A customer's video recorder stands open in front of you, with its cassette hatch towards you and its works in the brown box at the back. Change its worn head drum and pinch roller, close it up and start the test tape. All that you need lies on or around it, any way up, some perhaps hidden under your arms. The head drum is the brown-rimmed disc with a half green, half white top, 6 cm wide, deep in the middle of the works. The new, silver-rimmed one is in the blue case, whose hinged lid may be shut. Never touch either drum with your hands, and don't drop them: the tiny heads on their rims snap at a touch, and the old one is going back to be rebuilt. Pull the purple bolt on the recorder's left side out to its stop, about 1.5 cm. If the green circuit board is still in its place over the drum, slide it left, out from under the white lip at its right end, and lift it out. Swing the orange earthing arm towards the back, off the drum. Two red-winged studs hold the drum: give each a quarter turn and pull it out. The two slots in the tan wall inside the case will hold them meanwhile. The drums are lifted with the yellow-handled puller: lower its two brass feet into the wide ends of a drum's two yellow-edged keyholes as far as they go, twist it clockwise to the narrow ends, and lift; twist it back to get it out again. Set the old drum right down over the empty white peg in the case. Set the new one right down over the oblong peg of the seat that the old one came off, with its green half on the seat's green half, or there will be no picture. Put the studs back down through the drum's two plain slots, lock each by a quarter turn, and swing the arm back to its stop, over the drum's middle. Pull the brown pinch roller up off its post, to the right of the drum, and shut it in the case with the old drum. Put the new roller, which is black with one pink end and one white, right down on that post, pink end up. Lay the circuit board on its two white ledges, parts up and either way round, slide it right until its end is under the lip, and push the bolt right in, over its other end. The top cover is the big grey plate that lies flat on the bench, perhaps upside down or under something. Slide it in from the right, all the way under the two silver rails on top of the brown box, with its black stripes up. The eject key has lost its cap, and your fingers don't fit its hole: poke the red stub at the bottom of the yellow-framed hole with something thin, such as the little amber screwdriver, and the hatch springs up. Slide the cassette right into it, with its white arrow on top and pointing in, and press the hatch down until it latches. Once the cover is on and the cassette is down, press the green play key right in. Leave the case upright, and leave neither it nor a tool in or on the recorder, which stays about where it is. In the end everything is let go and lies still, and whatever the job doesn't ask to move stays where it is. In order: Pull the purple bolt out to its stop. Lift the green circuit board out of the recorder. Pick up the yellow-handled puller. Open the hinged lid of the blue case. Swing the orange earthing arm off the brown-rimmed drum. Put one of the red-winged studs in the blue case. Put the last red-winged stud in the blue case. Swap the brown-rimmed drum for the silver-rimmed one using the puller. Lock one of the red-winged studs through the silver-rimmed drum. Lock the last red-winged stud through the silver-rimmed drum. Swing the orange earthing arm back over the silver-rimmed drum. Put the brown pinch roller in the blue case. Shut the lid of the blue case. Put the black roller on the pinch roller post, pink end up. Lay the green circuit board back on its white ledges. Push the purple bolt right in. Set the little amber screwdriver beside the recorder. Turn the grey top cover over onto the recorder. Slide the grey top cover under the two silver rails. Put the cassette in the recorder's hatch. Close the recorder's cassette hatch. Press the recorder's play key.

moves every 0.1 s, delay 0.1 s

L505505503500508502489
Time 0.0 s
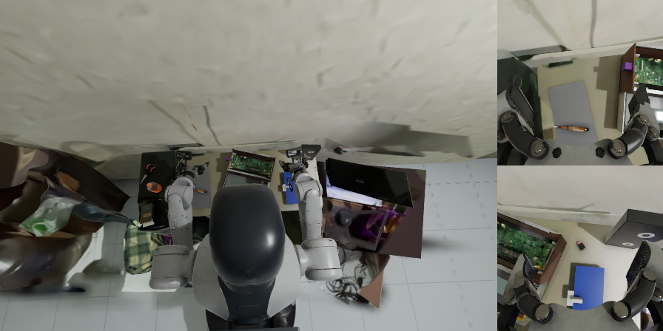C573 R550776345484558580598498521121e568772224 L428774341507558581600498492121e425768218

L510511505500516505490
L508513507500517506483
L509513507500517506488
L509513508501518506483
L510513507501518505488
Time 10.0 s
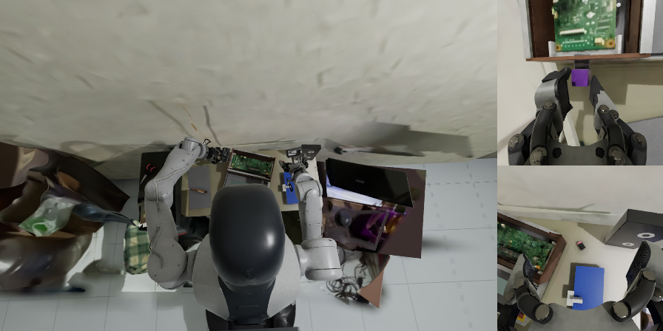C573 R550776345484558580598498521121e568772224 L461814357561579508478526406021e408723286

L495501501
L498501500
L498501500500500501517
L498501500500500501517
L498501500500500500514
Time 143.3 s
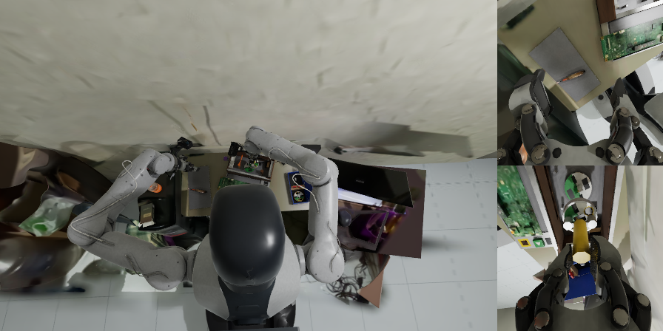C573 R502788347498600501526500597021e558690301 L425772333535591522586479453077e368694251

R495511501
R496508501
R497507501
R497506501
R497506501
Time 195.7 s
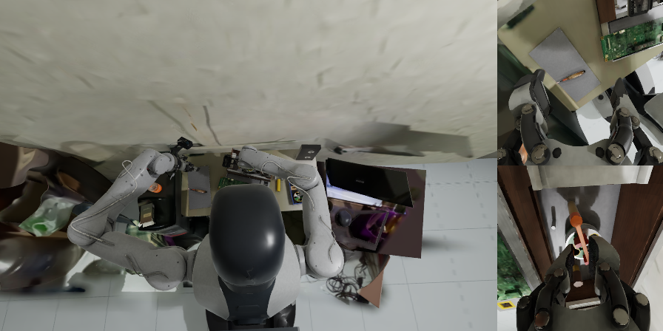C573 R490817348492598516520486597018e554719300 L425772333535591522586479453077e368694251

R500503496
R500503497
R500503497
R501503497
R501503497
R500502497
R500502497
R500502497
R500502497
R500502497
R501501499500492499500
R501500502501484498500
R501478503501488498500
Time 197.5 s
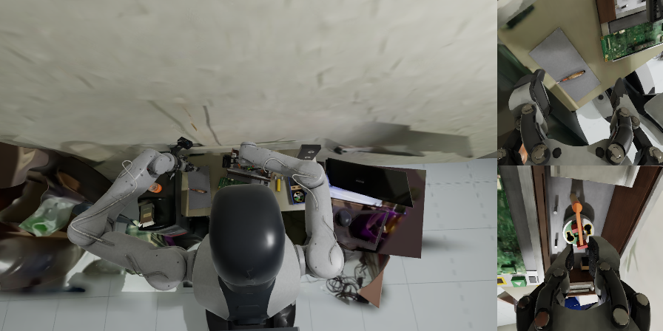C573 R490807347491599514504486599018e557713301 L425772333535591522586479453077e368694251

R500497503
R499498502
R501499502
hold
hold
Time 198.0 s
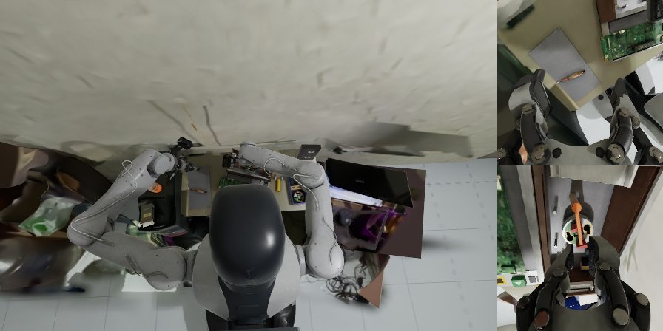C573 R490807348491599514504486599018e557714301 L425772333535591522586479453077e368694251

hold
hold
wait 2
R505501498499492498500
R509502497499485497500
R512501498500483497505
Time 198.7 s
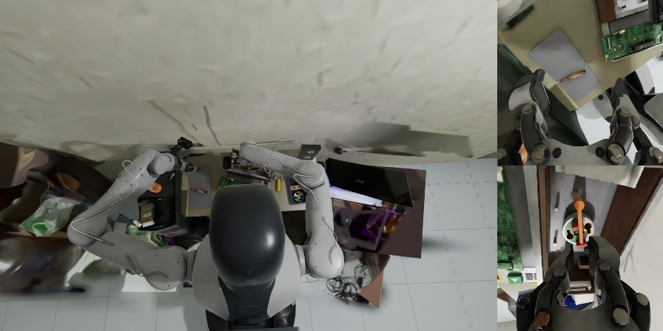C573 R491807347492599513496487599018e558714301 L425772333535591522586479453077e368694251

R513501498500482497505
R513501498500482497507
R513501497500482497500
R513501497499482497505
R513501497499482497500
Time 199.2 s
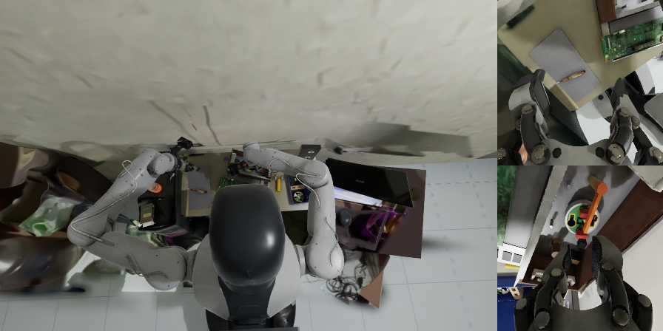C573 R497808345493599509462489592026e561711301 L425772333535591522586479453077e368694251

R512501498499483497500
R512502497499483497500
R512502497499482497500
R513502496499482498500
R512501497499482498507e501485501
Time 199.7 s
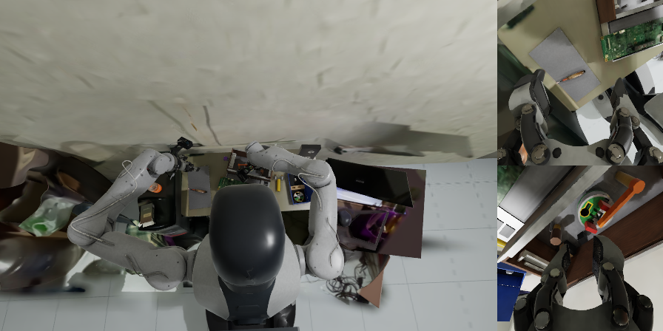C573 R503809344496600506433493574028e564709301 L425772333535591522586479453077e368694251

R513501496499482498507e497481502
R514500499500482497505
R512501497499482497500
R511501496499483498500
R508500497499486498500e488480501
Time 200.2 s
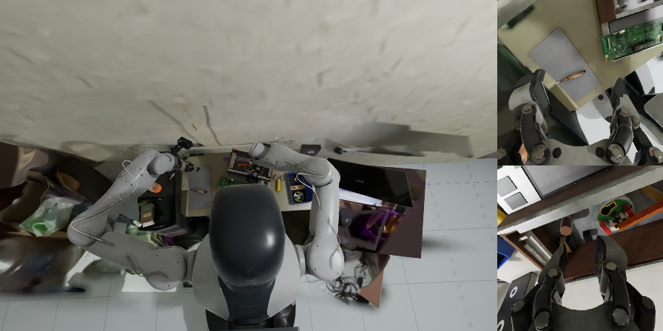C573 R509810342498600503412497548035e564703301 L425772333535591522586479453077e368694251

R507500498499489499500e484478501
R505499502500493498500
R506499501500493498500
R505500499500491499500
R506500498500490499500e489487499
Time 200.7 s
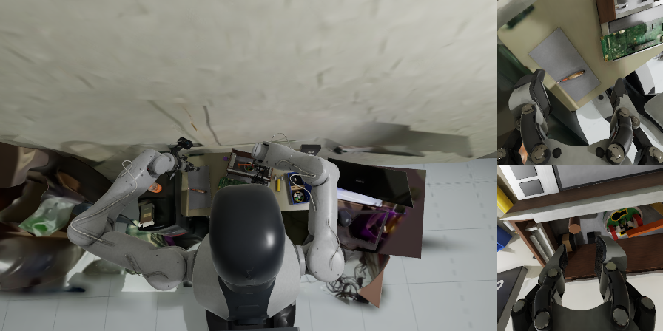C573 R513811341500600501405499532035e560697301 L425772333535591522586479453077e368694251

R505500498499491499500e487487499
R504499500500495498500
hold
hold
hold
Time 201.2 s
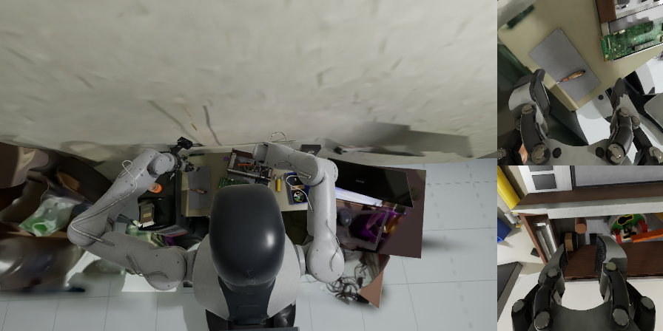C573 R514811340501600500403501523035e557694301 L425772333535591522586479453077e368694251

hold
R499510500
R499518500
R500521498
R500517499
R500514499500501501500
R500508500
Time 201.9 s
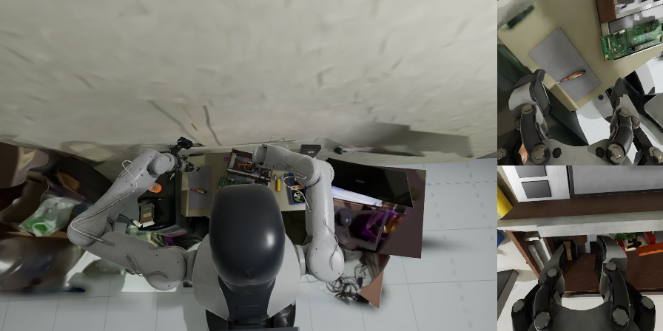C573 R514818340501600500403501523035e555699302 L425772333535591522586479453077e368694251

R500507499e494502500
R500507500e492502500
R501507501
R500506501
R500507500
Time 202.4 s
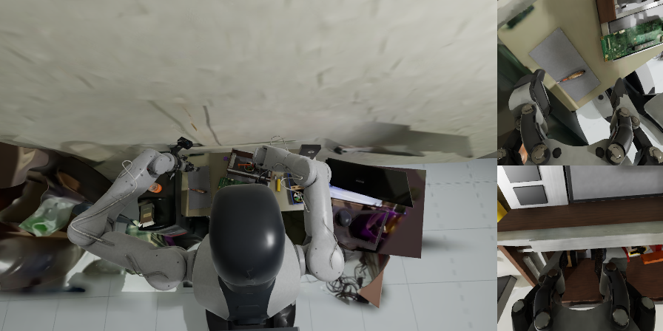C573 R514821340500600500403500524035e553701302 L425772333535591522586479453077e368694251

R500507499
R500505499500500500465
R499502500500500500465
R499501501500500500477
R500501500500500500483
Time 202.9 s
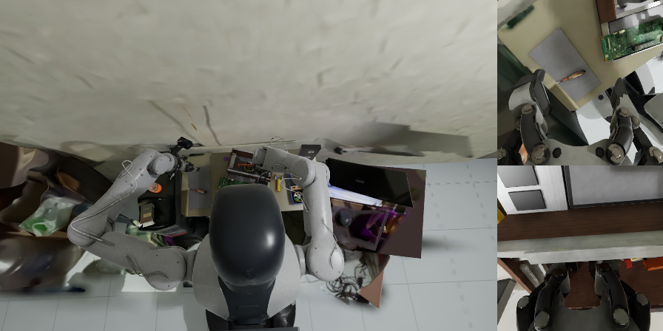C573 R514823340500600500403500524018e553702302 L425772333535591522586479453077e368694251

R500501500500499500483
R500501500500499500483
hold
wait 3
R500488500
R500476500
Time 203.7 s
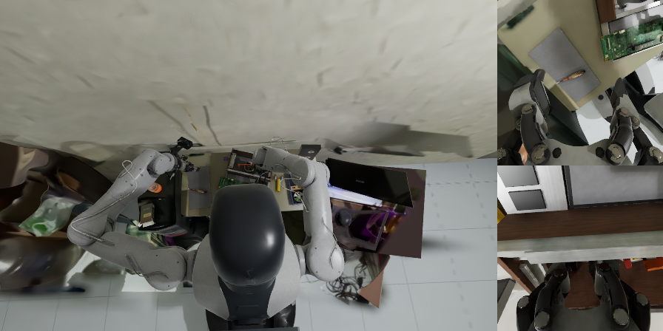C573 R514823340500600500403500523018e553701302 L425772333535591522586479453077e368694251

R502461501
R505453500
R520456498501496500490
R534463494500493500490
R541480492500493500490
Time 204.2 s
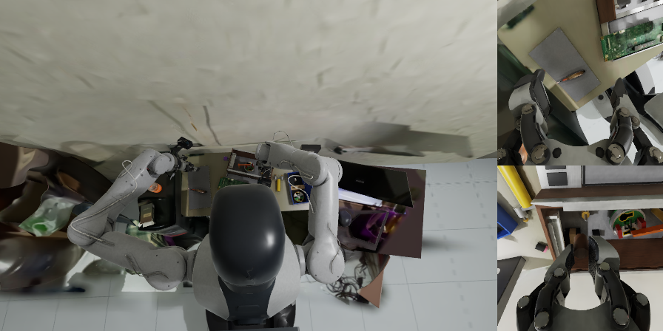C573 R519805338500600500402500518018e559686300 L425772333535591522586479453077e368694251

R539492494500492500490
R538499491499492500490
R524499495500496500490
R524499494500496500490
R530498493500493500490
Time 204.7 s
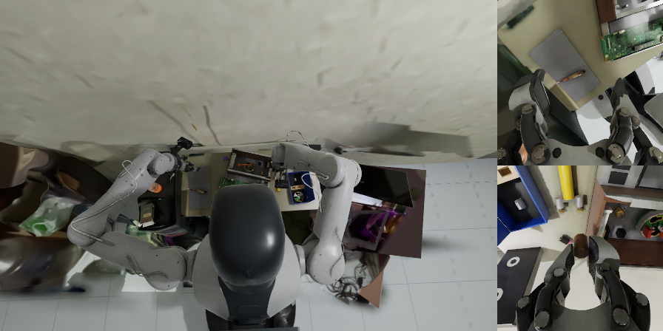C573 R535802335500600500400500505018e570678296 L425772333535591522586479453077e368694251

R539499491499493499490
R523499494499496500490
R522504494500497500490
R528508493500494500490
R534510491499494500490
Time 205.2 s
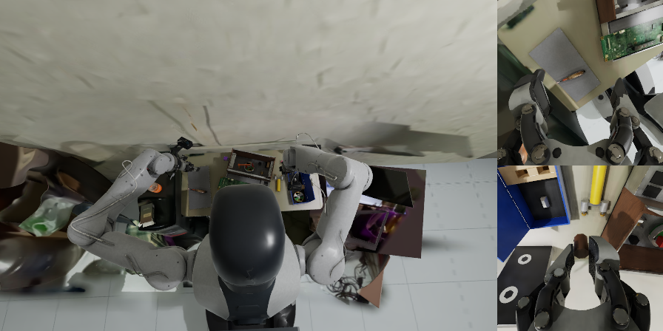C573 R548803332500600501400500494018e576676294 L425772333535591522586479453077e368694251

R521506495499496500490e514503496
R511510497e509509500
R505516498
R505517497500499500490
R505514498
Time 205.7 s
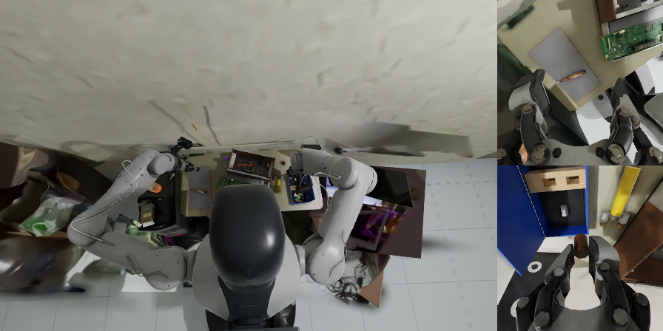C573 R556808330500600500401500488018e581679293 L425772333535591522586479453077e368694251

R505511498
R504509499
R503507499
R503507499500499500490
R503507499
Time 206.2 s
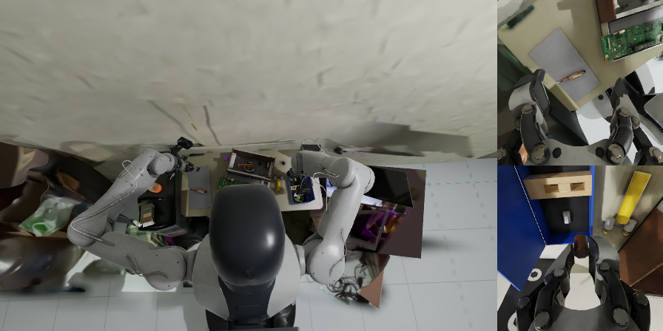C573 R558813330500600500401500487018e581682294 L425772333535591522586479453077e368694251

R504507499
R503505499
R502503499
hold
hold
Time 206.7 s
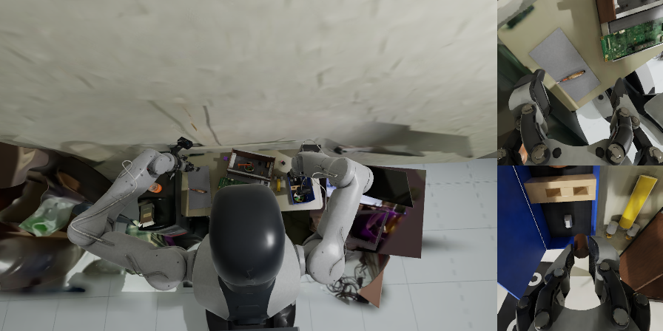C573 R559816329500600500401500486018e581685295 L425772333535591522586479453077e368694251

hold
R502513500
R502524499
R501521496
R499516498
R499515500
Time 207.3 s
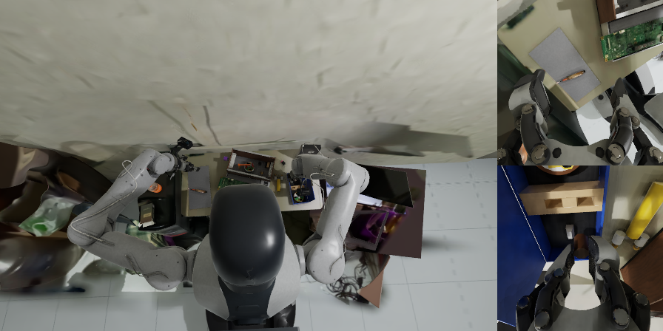C573 R560823329500600500401500487018e580690296 L425772333535591522586479453077e368694251

R499511499
R499504499499499500514
R498500501500499500509
R499500501500500500506
hold
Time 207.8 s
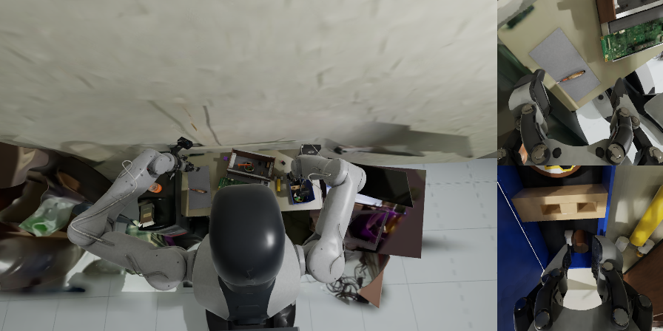C573 R560826329500600500401500486026e579692297 L425772333535591522586479453077e368694251

hold
hold
R499487500
R500475500
R500481502
R502493501
